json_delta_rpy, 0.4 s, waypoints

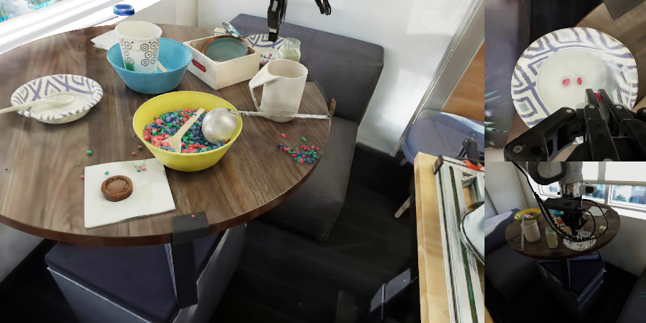R 565 -285 71, -2 -2 -100, -11 99 -2, 6. Camera 362 524 382, 21 -71 -67, -92 -37 10

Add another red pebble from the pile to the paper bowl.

{"arm": {"position": {"x": 19.6, "y": -15.9, "z": -26.9}, "rotation": {"roll": 1.4, "pitch": -1.0, "yaw": 3.2}, "grip": 0.00}}
